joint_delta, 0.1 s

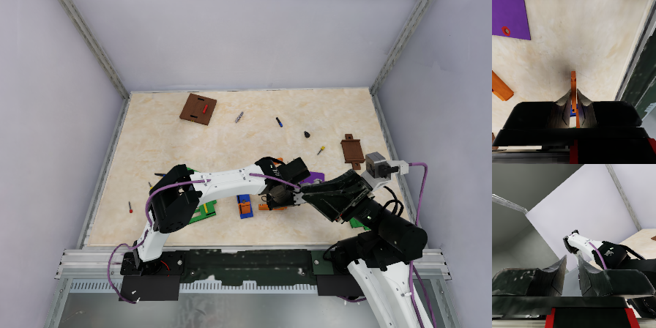R joints 15 9 17 37 -44 75, 91 -137 377, 33 80 50, 81 2 -58, 24. L joints -66 122 94 -45 7 23, 180 -104 47, 0 -33 -94, -100 0 0, 10. Camera -108 -19 862, 48 3 -88, 0 -100 -3

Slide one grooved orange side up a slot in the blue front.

R500500500500500500501 L503499475526500502490
